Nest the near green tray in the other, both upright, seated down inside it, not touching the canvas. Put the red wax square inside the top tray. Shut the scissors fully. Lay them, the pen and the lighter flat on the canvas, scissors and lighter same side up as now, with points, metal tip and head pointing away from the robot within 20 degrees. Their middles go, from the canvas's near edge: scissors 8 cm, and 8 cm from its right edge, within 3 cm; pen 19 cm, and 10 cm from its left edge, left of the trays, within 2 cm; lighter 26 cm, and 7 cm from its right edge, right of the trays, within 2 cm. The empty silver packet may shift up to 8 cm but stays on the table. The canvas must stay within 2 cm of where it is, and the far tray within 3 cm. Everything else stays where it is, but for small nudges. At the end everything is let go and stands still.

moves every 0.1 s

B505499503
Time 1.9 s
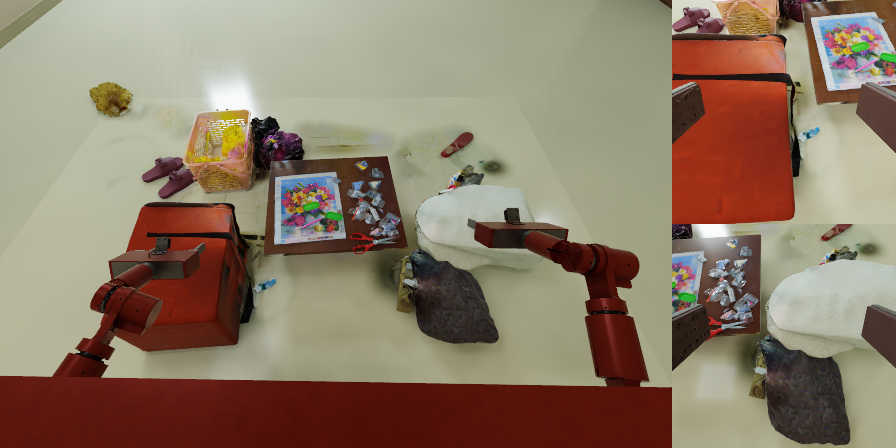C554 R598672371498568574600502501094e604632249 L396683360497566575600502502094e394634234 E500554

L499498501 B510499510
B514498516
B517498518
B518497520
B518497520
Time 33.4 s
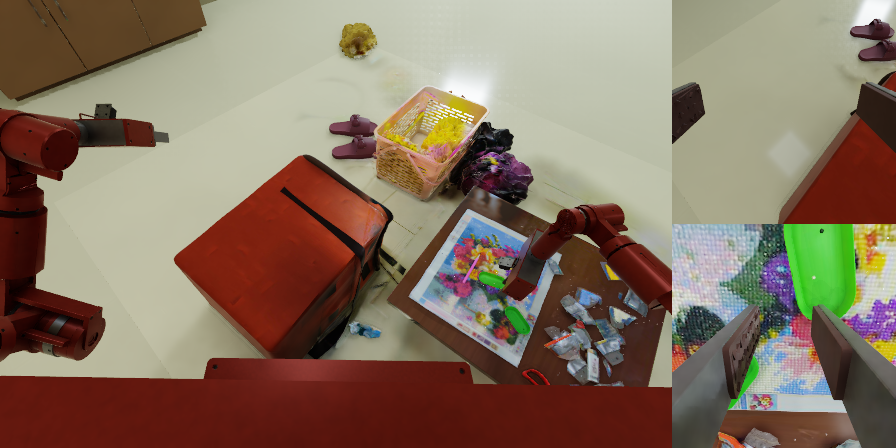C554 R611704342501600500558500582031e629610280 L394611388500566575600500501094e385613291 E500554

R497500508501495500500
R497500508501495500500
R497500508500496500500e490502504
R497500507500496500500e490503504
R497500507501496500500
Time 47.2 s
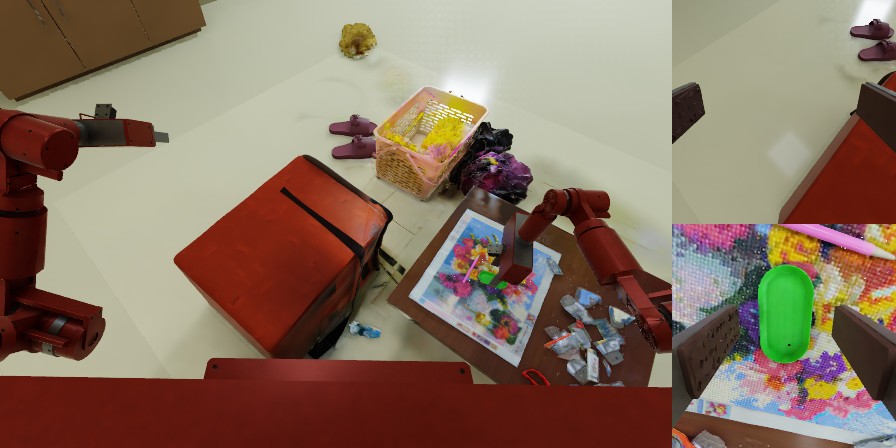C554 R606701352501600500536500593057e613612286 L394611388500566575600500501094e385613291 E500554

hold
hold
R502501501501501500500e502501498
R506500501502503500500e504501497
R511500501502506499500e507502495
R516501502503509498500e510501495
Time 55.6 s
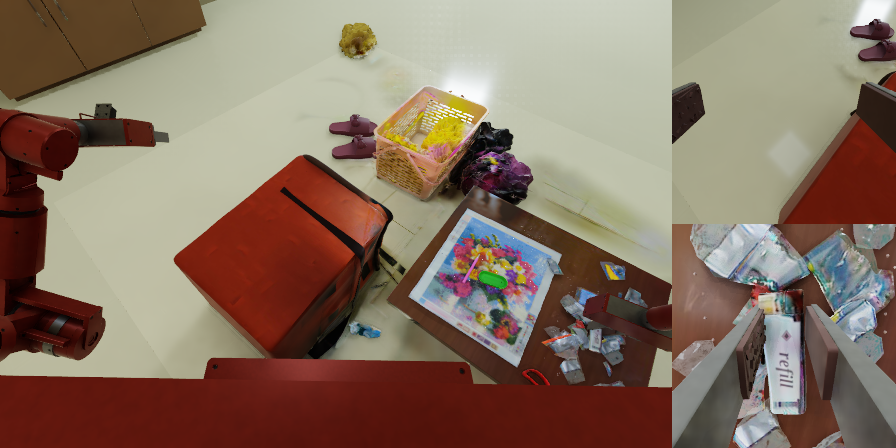C554 R658701317513597522587499451023e658600239 L394611388500566575600500501094e385613291 E500554

R504501567505507498490e472527543
R498501565504508499490e467525549
R490503559502508500490e462520550
R479505552499507502490e458515553
R469505543497505503490e457509551
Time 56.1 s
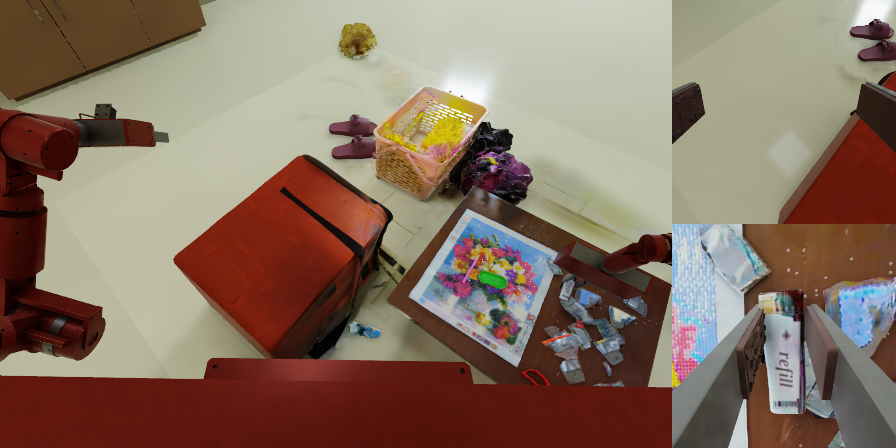C554 R655703348517596523579500439023e640611265 L394611388500566575600500501094e385613291 E500554

R464505533496504504490e459503545
R460505524495502504490e462499539
R462505516495500504490e467496532
R468503510496499503490e475495523
R480502505497500502490e485496515
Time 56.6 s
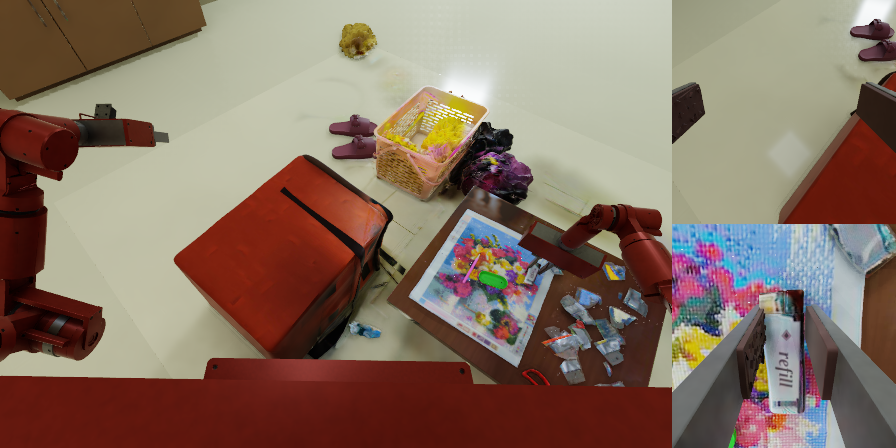C554 R637705358511598514578500437023e624610282 L394611388500566575600500501094e385613291 E500554

R493500502e494498507
R499500501
hold
hold
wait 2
R499502500
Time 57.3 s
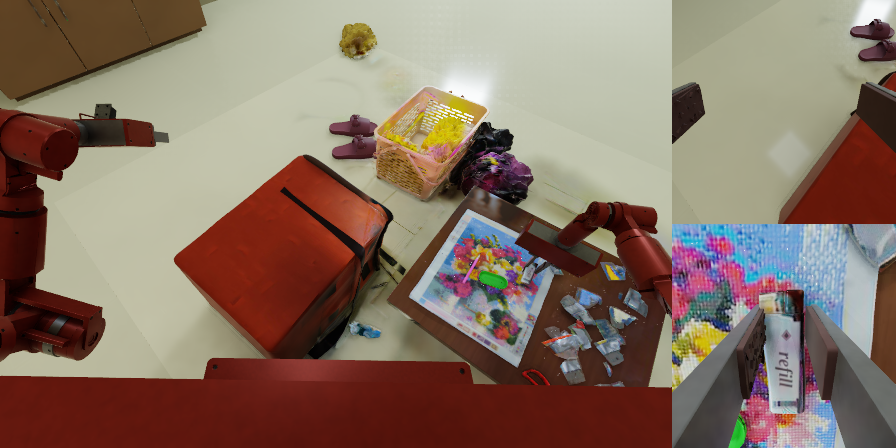C554 R636705359511598514578500437023e622610284 L394611388500566575600500501094e385613291 E500554

R499503501
R499503502
R498503502
R498503501500499499490
R499503501
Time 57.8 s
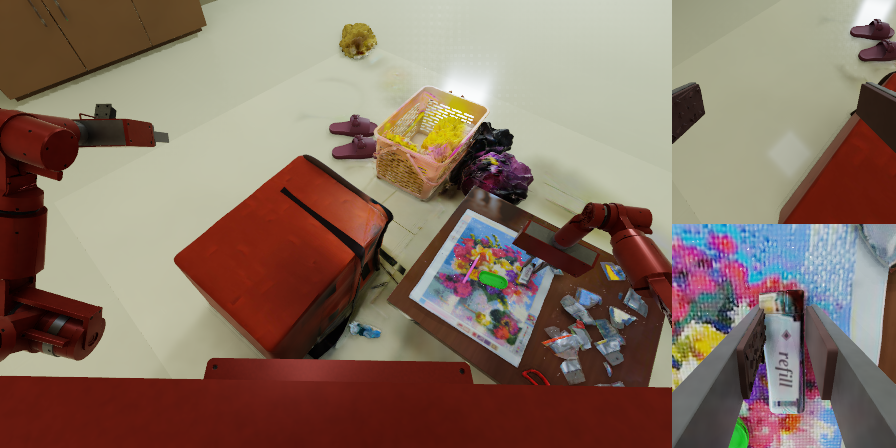C554 R635707359511598514578500438023e621610285 L394611388500566575600500501094e385613291 E500554

R499503501
R499502501
R500502500
R500502500
R500503500
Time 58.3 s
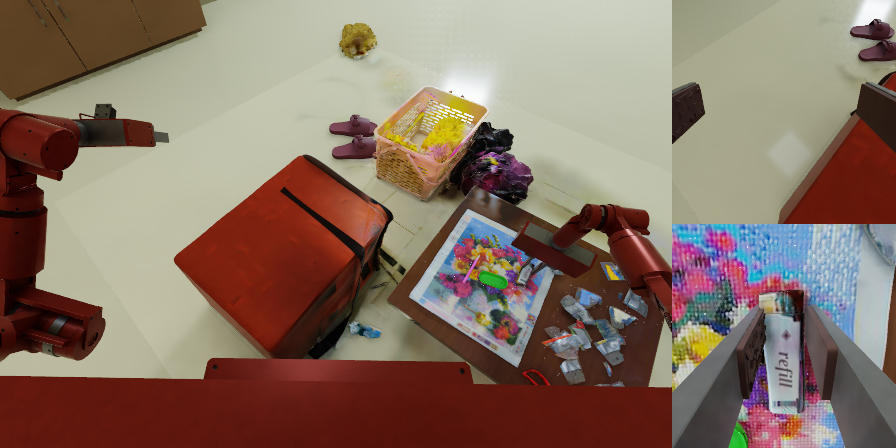C554 R635708359512598514578499438023e620609286 L394611388500566575600500501094e385613291 E500554

R500503500
R499503501
R500503500
R500502500
hold
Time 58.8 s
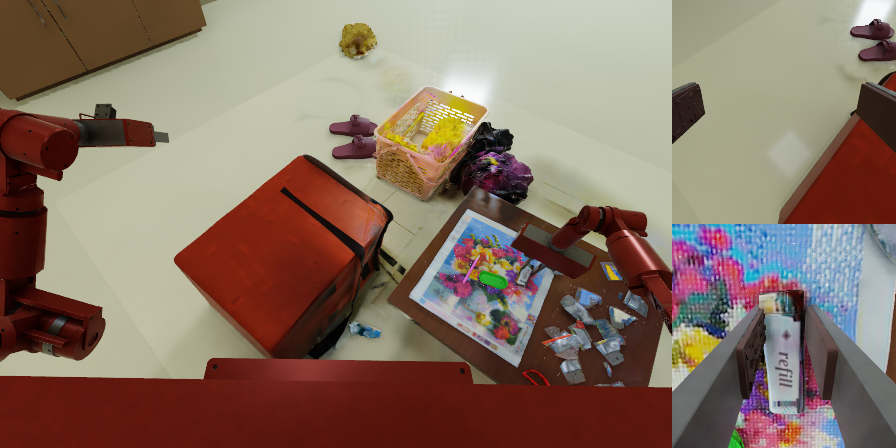C554 R636709359512598514578499438023e619609286 L394611388500566575600500501094e385613291 E500554

hold
hold
hold
R500501500500500500536
R500501500500500500536
R500489500500500500522
